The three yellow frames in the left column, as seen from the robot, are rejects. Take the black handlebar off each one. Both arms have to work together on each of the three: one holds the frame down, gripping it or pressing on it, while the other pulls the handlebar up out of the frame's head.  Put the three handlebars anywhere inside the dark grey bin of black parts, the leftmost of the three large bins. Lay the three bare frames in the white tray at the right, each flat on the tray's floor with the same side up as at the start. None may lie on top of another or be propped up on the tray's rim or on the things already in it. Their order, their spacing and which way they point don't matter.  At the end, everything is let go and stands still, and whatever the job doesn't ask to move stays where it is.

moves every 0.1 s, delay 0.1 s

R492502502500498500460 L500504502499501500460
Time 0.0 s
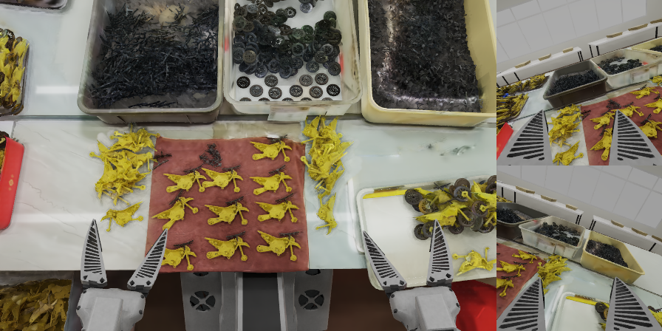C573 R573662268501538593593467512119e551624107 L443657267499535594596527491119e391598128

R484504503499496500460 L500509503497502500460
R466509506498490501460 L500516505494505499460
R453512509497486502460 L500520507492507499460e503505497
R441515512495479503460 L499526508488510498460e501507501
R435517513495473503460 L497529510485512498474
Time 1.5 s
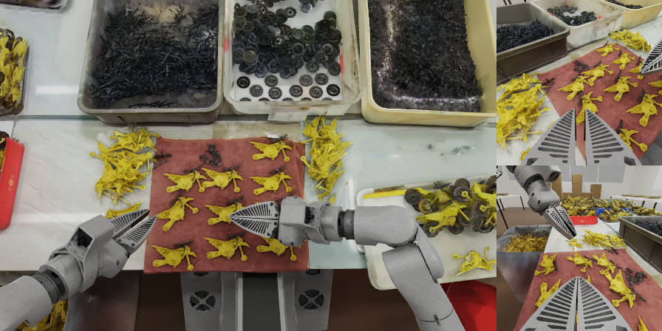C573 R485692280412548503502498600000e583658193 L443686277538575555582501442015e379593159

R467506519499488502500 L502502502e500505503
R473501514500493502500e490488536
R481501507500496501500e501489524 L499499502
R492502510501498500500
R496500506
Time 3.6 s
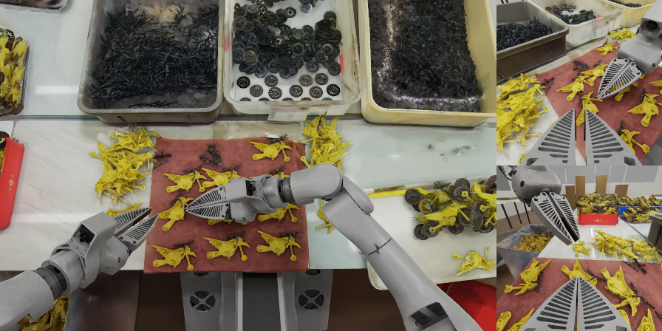C573 R463701283411545492491499600000e574653214 L443687278539574555581500442015e379594160

R501508502
R500507502e505497504
R500505502e506497504
R504503505
R503502499
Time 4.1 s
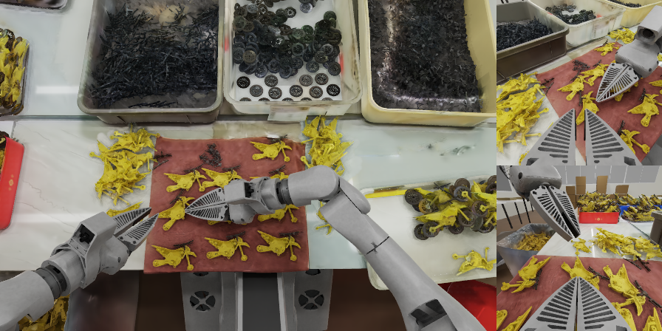C573 R463703283411545492490499600000e575653214 L443687278539574555581500442015e379594160

R502502494
R502504490
R502505490
R502504494
R502503498e506499500
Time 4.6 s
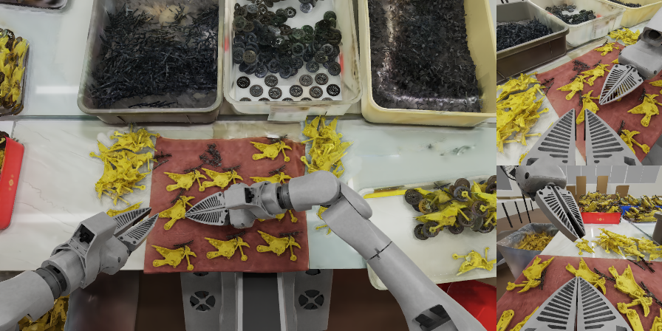C573 R463703280411545492490498599000e577653213 L443687278539574555581500442015e379594160

R502503500e505498501
R503502503
R501500503
R501500502
hold
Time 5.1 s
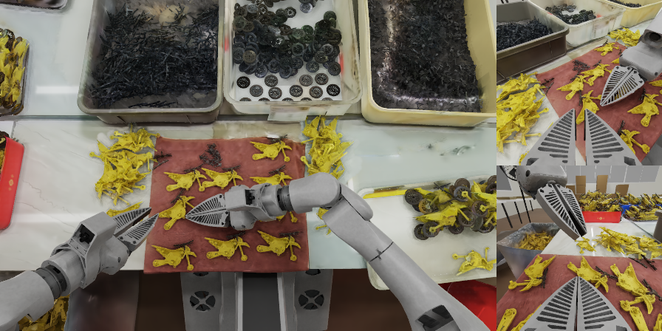C573 R463703280411546492491499600000e578653212 L443687278539574555581500442015e379593161

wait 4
R500497500 L500500503499501500500
R500495500 L500500505499502500500
R500490500 L499500509500503499500
R501487501 L500499512500504499500
R499484510500505497500 L498497520501507500500
R497483519500510495500 L499497524501510500500e500495528
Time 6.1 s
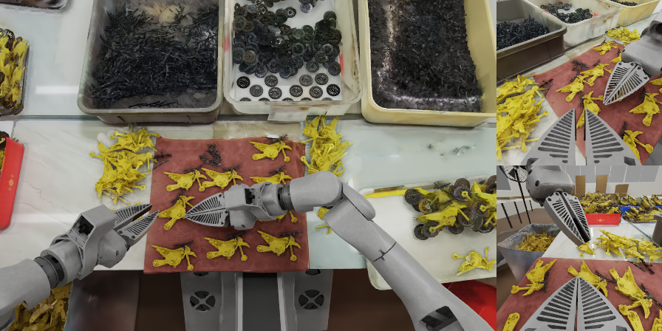C573 R463699281412547494493500600000e578653213 L443687282543575550577498436015e379591169

R494489535500518492500 L498497531502515500500e503487543
R493498547499524490500 L496490541503519500500
R491504540499516493500 L494489544503521501500
R490508532499507497500 L491480555506522502500
R494512522500503498500 L494475558506522500500e506550546
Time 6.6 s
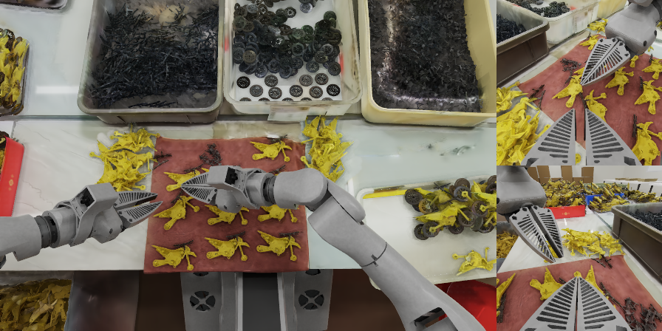C573 R460698301420558518522500598000e573652215 L440693291555576534557496418015e381592190

R496513511 L500475559506523499500e511553553
R497512504 L509476555505520499500e514543554
R498510501 L513476549504516499500e515528551
R498507500 L511475540505510499500e512512538
R499506499 L506478529505504498500
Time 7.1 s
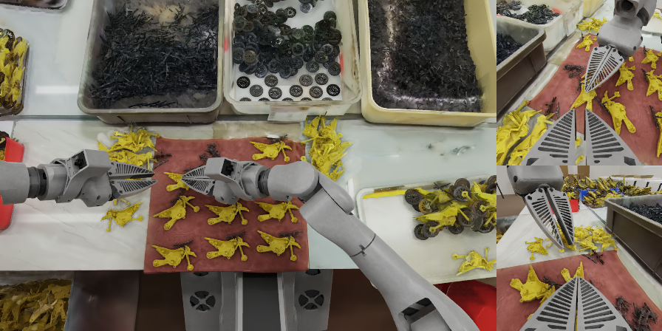C573 R459702303421558519522499597000e570652217 L441688306561575524538499408015e383603201

R499504499 L501493511
R499503498 L501497504
R496503500 L501498501
R493503501
R490503503
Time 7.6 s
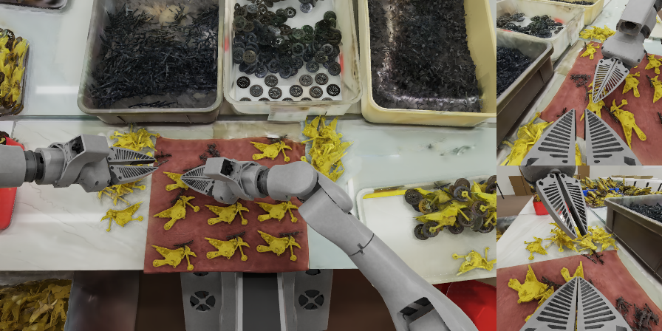C573 R458703304421558518522499598000e569652217 L441687308562575524537499407015e385604205

R488503505
R489503505 Le499492503
R491502504 Le499491503
R496503502 L499495504
R499503500
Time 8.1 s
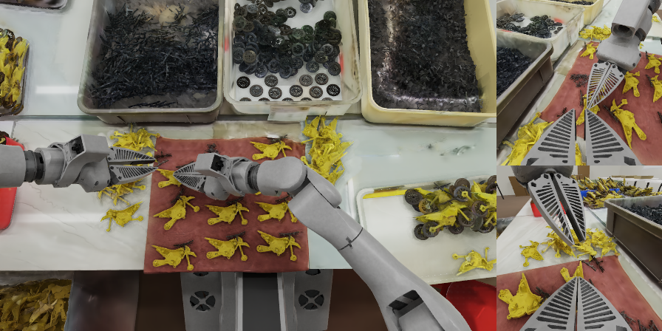C573 R453703306420558518522499598000e565650219 L441686308562575525537500407015e384602206

R500500499
R500497499501499500500
R500492499501499501500
R500488500
R508483497500500504500
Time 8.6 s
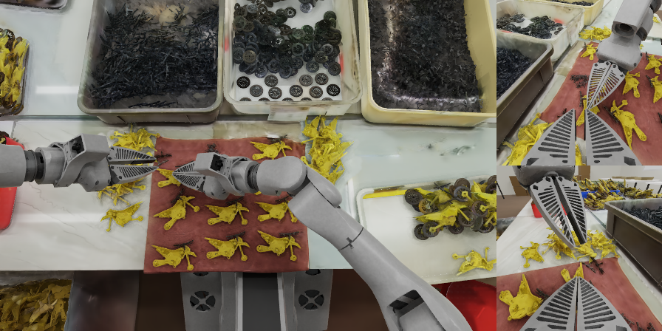C573 R454699306420556519522498598000e568651218 L441687308562574525537500407015e384602206

R517480493501500505500
R529490485501500506500
R535495481501499507500 Le499494502
R532503483500499505500 Le499494502
R524505486500500504500e515508478 L498497502
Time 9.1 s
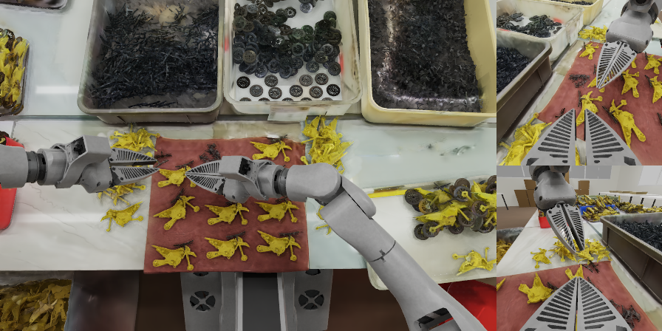C573 R466693302415548520522498598000e577653212 L441687308562575524537500407015e384601206

R516504489e508506483
R511505489 L500502498
R506503494 L500502499
R502502497 L500502499
R500501497
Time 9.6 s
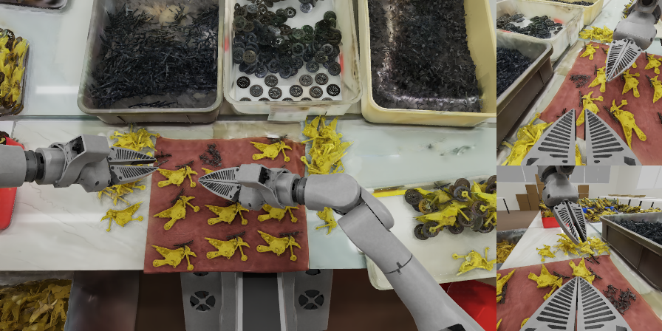C573 R471694300414546520522499597000e581655207 L441687308562574524537500407015e384600206

R500501498
R500501498
hold
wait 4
R493501501 L508501503
R486502503 L516502505
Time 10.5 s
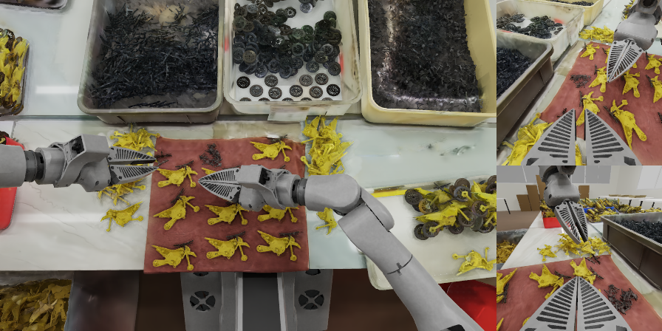C573 R471694299414546520522499598000e580655207 L442687309562574525537500407015e385602208

R477506504 L532507510
R472510507 L543512514
R480512505 L544518514
R489512504 L539522513
R496511502 L523523508
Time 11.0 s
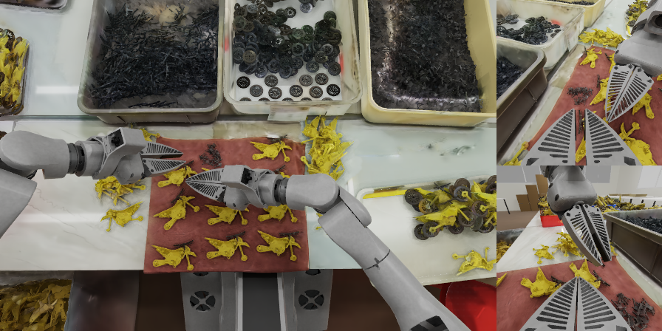C573 R462701301414546520522499598000e574656209 L461695315562574524537499407015e390608214

R497508501 L511520504
R498505501 L503516502
R498505501 L501513500
R499505500 L499511499
R500504500 L499509498
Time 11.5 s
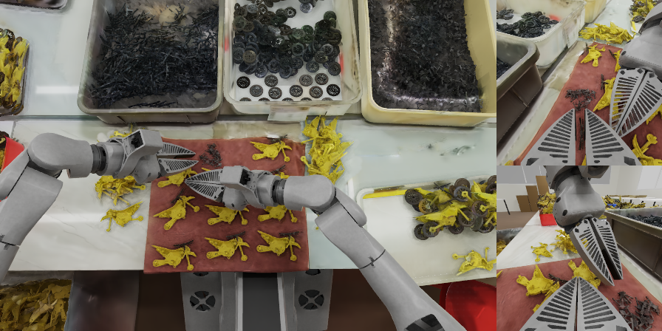C573 R461702301413545520522499598000e572656209 L462700316563574525537500407015e392612217

R500504500 L499506498
R500504500 L499505498
R500503500 L500504498
R500503500 L500504498
R500504500 L500504498
R500504500 L500504498
R500503500 L500503499
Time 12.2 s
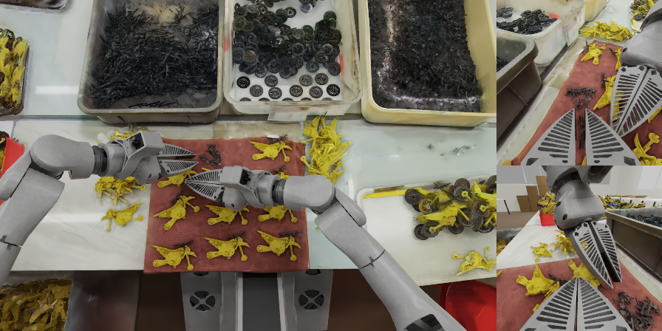C573 R461702301413545520522499598000e572656209 L462701316562574525537500407015e393612217

R500503500
R500504500
R500504500
R500503500
R500503500 L499500500500500500485
R500503500 L499500500500500500485
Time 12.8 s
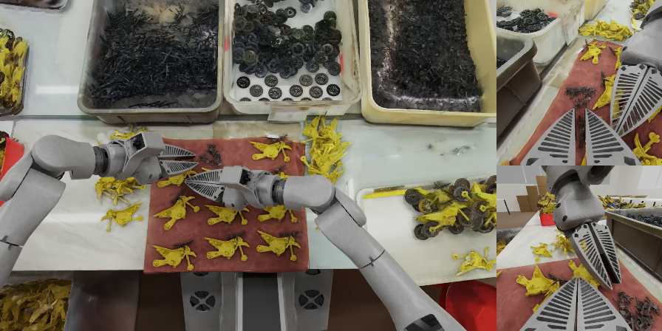C573 R461702301413545520522499598000e572656209 L462702316562574524537500407004e393612217

R500504500 L500499500
R500504500
R500503500 L500497500
R500503499 L500495500
R501503500 L500491500
R501503500 L500488501
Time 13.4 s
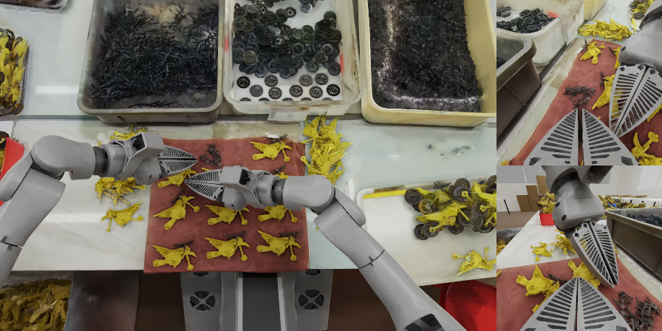C573 R461702301413545520522499598000e572656209 L462701316562575525537500407004e392612216

R501503500 L500481501
R501503500 L501473501
R501498500500499498500 L498458506500495499497
R501493500499499497500 L495447511501490499497
R494487503499497493540 L489446520501483499497
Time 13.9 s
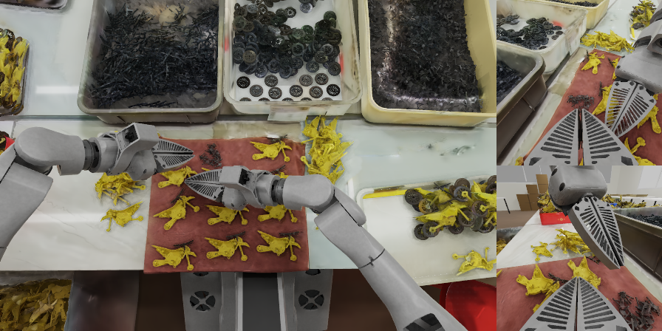C573 R462702301414547519522499598000e571654212 L461685318561574529543500410004e389608214

R485482506498495489540 L485451525501478498497
R477484512499494488539 L486468520500482499497
R473489516499495489517 L490482513499489499497
R479494513499497492507 L495487511499494499497
R484493510500498496500 L498487510500497499497
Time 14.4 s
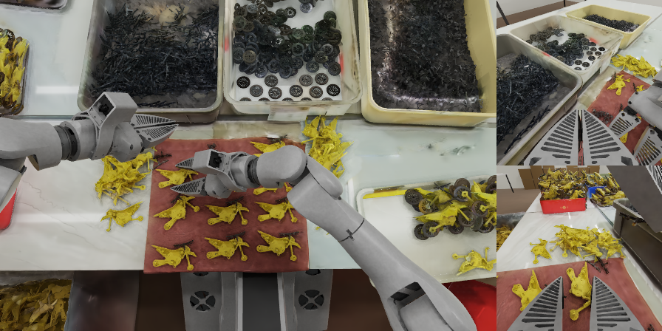C573 R453699305423563511514500599050e564647224 L455670328552573545565500424004e387604211

R491496505 L499492506
R496497502 L500497501
R498498499
R499499499 L501499499
L502499499
L502498499
L501499499
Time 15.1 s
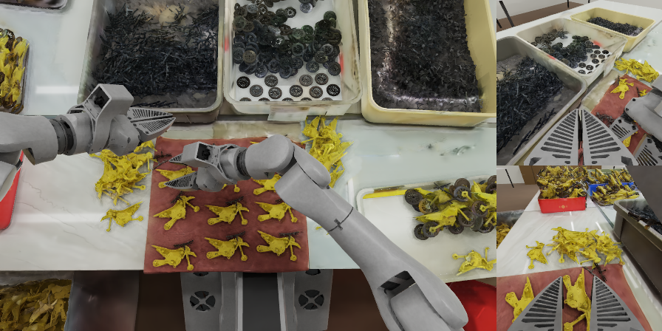C573 R451698306424564510513499599050e560644228 L454668329552572546566500425004e387603212

L501499500
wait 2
R500506499 L497497502500499500497
R500513498 L495495504
R500516499 L491493508500497500497
R500515499 L488492509500497500497
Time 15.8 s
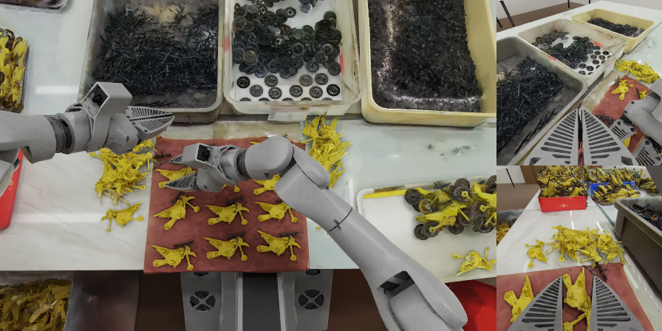C573 R451701306424564510512499599050e560644227 L453667330551572546568500426004e387603213

R500511499 L485491515501495500497
R500509499 L483491520501493500497
R500506500 L480492528501490500497
R500504500 L479492534501489500497
R500503499500500500460 L480496537501487500497
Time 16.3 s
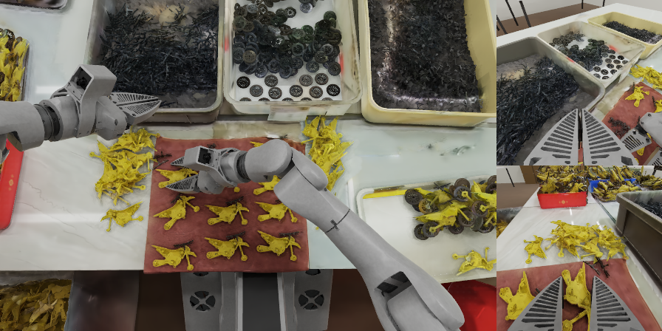C573 R451704306424564510512499599044e559645227 L443663343543572555579500438004e390604218

R501503500500500500460 L481500538501486499497
R501503500500500500463 L484505537501486499497
R501502499500500499463 L484508537501486500497
R501499499500500499463 L488515534500486500497
R501496500 L489518533501487499497
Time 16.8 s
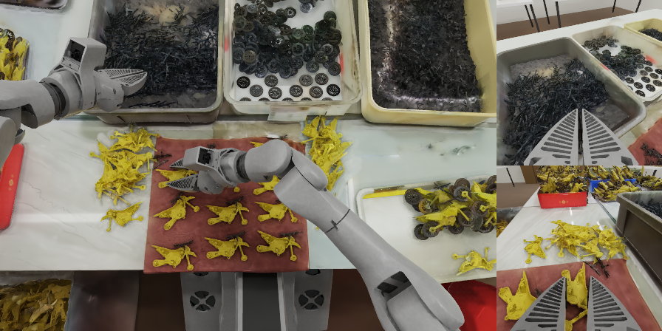C573 R450704305424565510512499599038e560645227 L435668361528571565592500460004e397608226

R502489500 L493522527501489499497
R502483501 L494523523501490500497
R513476501500500501490 L497523515500493500497
R524471501501501502490 L499522510500495500497
R544472496501502503490 L498518507501496500497
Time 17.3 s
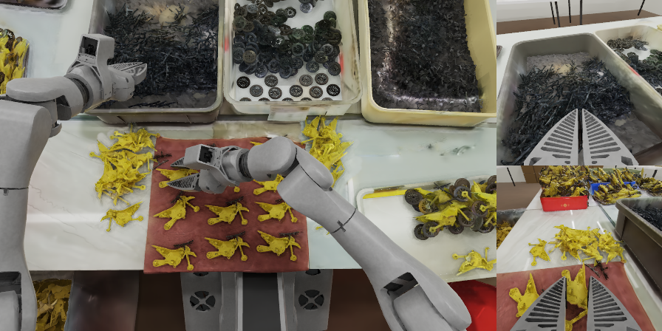C573 R457693305424563511513498599038e568646224 L433678369520570569596499473004e404614231

R559476490500501504490 L498516505501497500497
R569484488499502505490 L497514503e502502501
R571488487500502505490e549509466 L498511502500498500497e501500501
R572494484500502504490 L498507501
R571497482500503504490 L498505502
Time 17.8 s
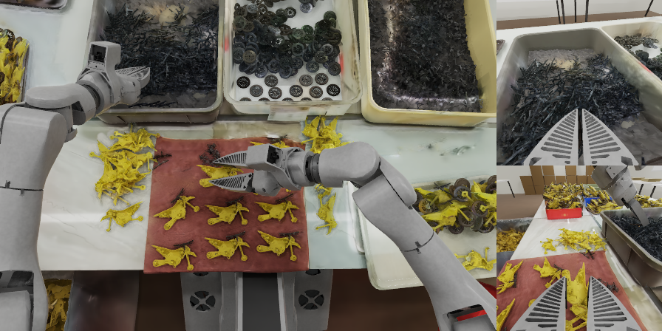C573 R491684301419556515517498599038e591648212 L432683370518570570597499476004e406615231

R571500482500504504490 L500504501
R571502481500505502490 L501503500
R571505480499506500490
R570506480498507499490
R569508480498508498490
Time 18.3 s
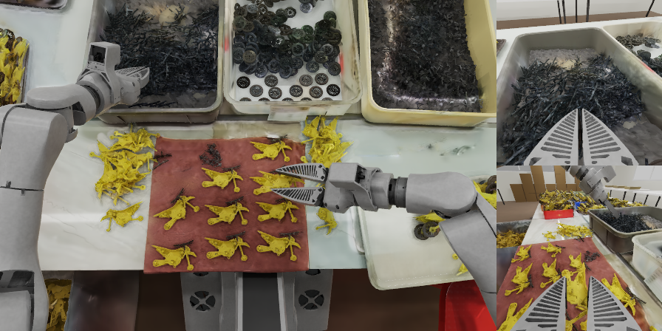C573 R524683296419554525528498596038e608645194 L432683370518570570597499476004e406615231

R568510479498508497490
R567513477497508495490e528477459
R567515477496508495490e524476462
R567518479496508495490
R567520479496508495490
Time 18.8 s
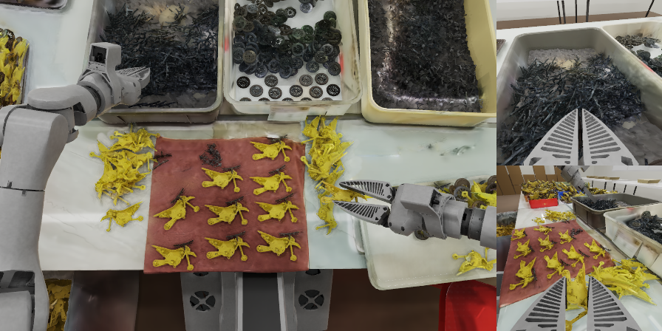C573 R560687289429560535543498590038e620637176 L432683370518570570597499476004e406616231

R559521479496507496490
R553522481497505497490
R538517486498502499490
R527512491e506491495
R518507496e507489498
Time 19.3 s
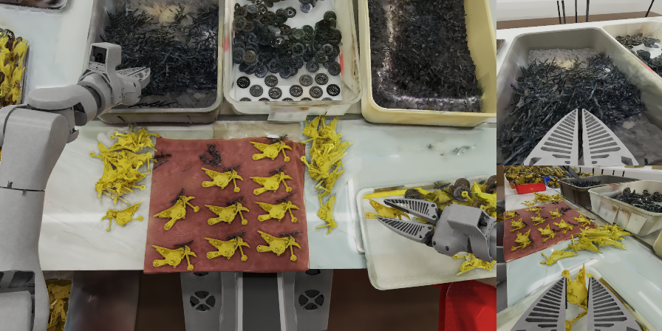C573 R584696281434565538549499587038e623633167 L433684370518570570597499476004e406616231

R513506496
R505502498
hold
R498498499
R498498499
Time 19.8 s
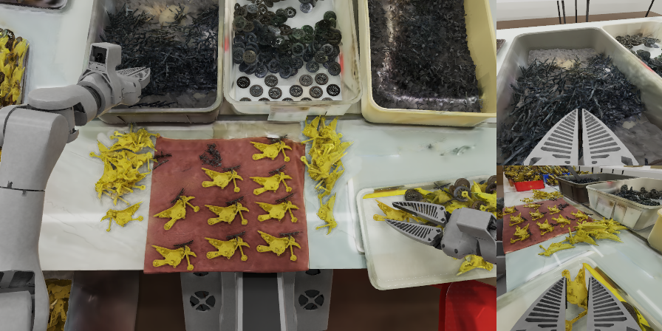C573 R587698280434565538549499587038e624631167 L432684370518570570597499476004e406616231

R498498500
R499498500
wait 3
R500507502 L500500500500499500514
R499514502 L500500500500499500512
R500513504 L500499500500500500510
R502511505
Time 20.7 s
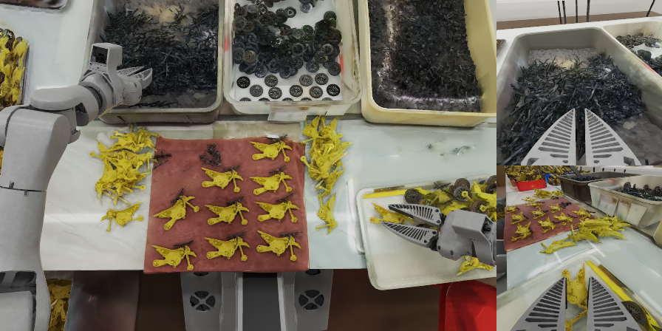C573 R586702280433565537549500587038e623632167 L433684371517569570597499476014e406616231

R502508504e504495501 L499495499
R502505504e505492500 L499490499
R503503501501501499514 L499482497500501500500
R501502500500501499510 L501476495
R501499499500500499509 L503467483500503500500
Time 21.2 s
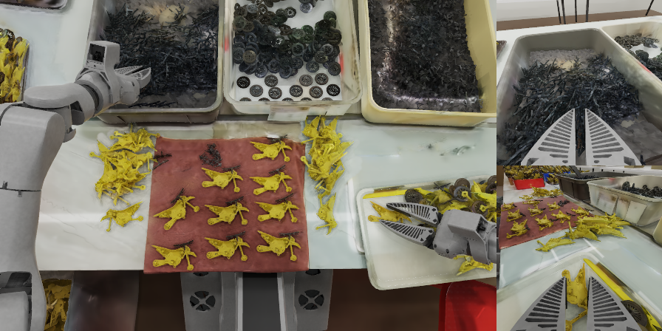C573 R586704281434564538549499587044e624631168 L432679369518570569597500475014e403615229

R502495500 L504462471500504500500
R502489501 L504471452499505501500
R501485500e508487498 L506481437498506501500
R489480501499499501500e508487501 L508497429497508502500e470500453
R478479503500497501500 L508508427497509502500e470495449
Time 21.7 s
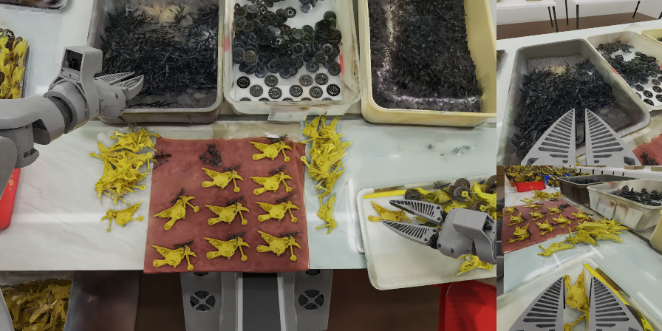C573 R584697281433564538548499587045e626628169 L437663345525570567594499465014e393615214

R458475507502492504460 L502514428497508503500
R444472510502488506460 L506521428497508502500
R435472511503485507476 L509530426496509502500e479483440
R433474514505484508500 L511534426496509501500e481474439
R431477515505484508500 L507537428497508502500
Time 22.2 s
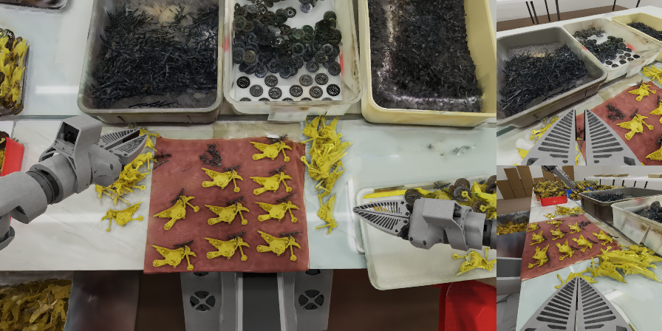C573 R552689281418554519525504597000e622632182 L439668309533571562588501452014e383612184

R431479517506485508500 L511543426495509501500
R430484516505486507500 L511544432495507501500
R428490514504487505500 L510538441496505500500
R427493513503489504500e470514542 L509528456497503499500e502498465
R427496510502491503500e470510539 L506521468498502499500e502496475
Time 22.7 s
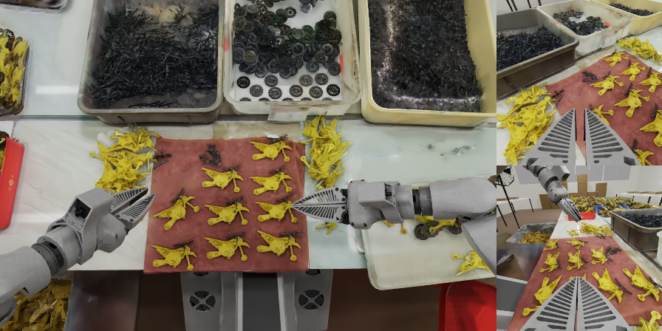C573 R519688282411546501502503600000e610642199 L443683284538574555583500444014e381609164

R430499512503493501500 L503513480
R428504510503494500500 L503509486
R433506508502495500500 L502503494
R439506507502496500500 L501500498
R454506506
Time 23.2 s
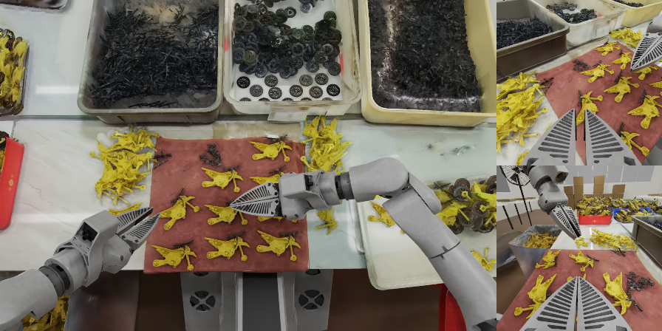C573 R483692284412546492491500600000e593647213 L444687278538575554582499443014e382609158

R467504505e486499512
R479504504e494497509 L501499501
R487500506 L501499501
R493499504 L500499501
R497499503
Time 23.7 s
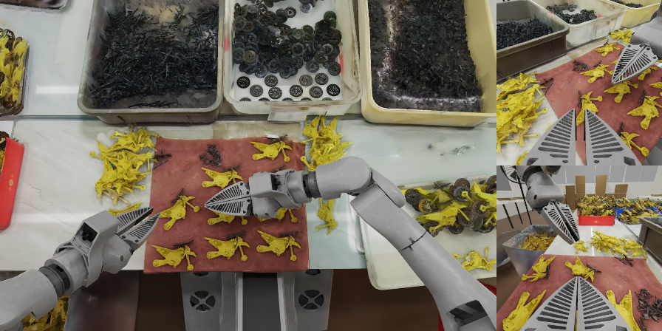C573 R475694285412546492491500600000e588648216 L444687278538575554582499443014e382609157

R499499503
R499500503
R499500503
R499499502
hold
hold
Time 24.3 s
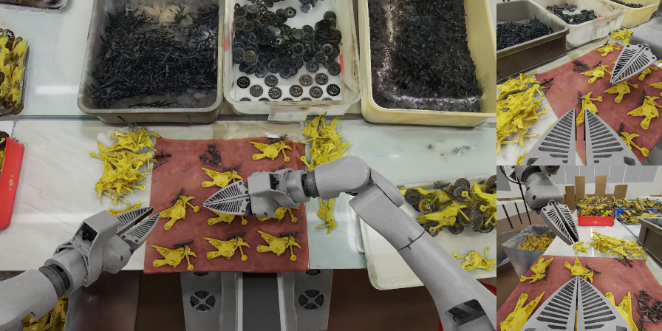C573 R475694285411546492491499600000e587648217 L444687278538575555582499443014e382609159

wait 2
R493502500 L505501507
R485502499 L510502513
R476506499 L520505526
R472511499 L526509537500501500500
R480514499 L522510542
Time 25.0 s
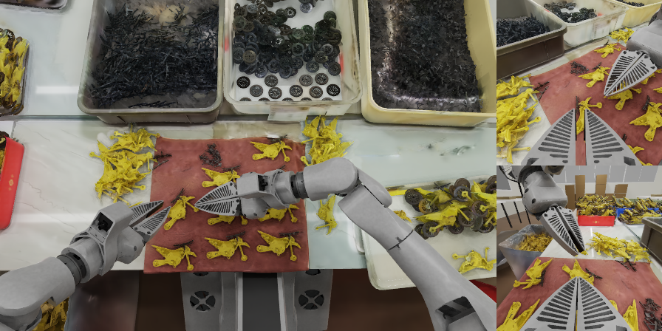C573 R466698285412546492491499600000e583649217 L453693287539576553582498442014e382612170

R489514500 L518510543
R496512500 L512510529
R498509500 L504508519
R499507500 L501511508
R500505499 L501510502
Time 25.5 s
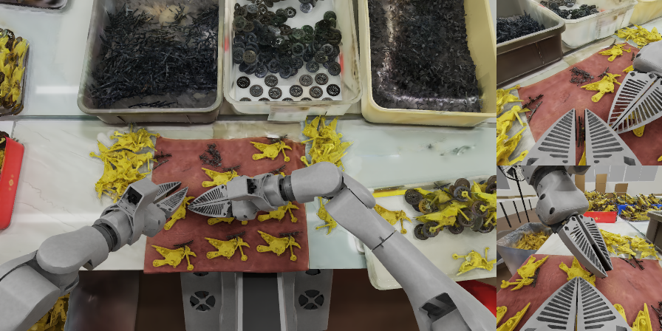C573 R464702285412546492491499600000e579650218 L457700297538575554582500443014e383615182

R500504499 L501506501
R501503499 L502506499
R501503499 L502504499
R501503499
R501503499
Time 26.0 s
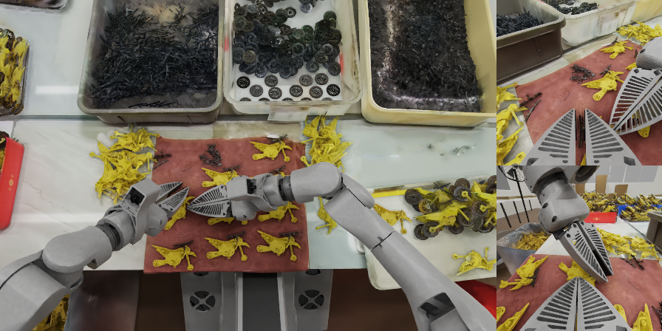C573 R464702285411546492491499600000e578650218 L457702297538574555582500443014e384616183

R501503499
R501503499
R501503499
R501503499
R501503499
R501503499 L500500500500500500485
R501503499 L500499500500500500485
